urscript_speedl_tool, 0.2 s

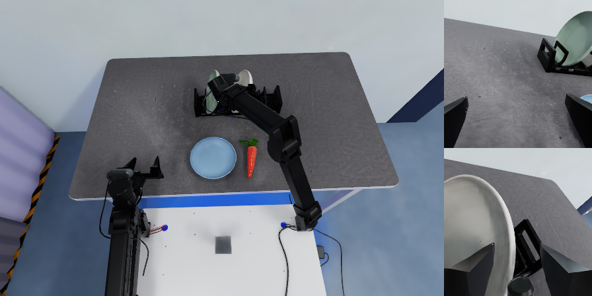R 111 746 686, 59 39 71, 79 -46 -40, 43. L -293 791 377, 13 22 97, 97 -22 -8, 91. Camera 930, -1 88 47, 100 1 0

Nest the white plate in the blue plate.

speedl(in_tool([-0.001, 0.003, 0.034, 0.00, 0.01, 0.00]), a=5) # right
rq_move(255) # right
speedl(in_tool([0.000, 0.000, 0.000, 0.00, 0.00, 0.00]), a=5) # left
rq_move(2) # left
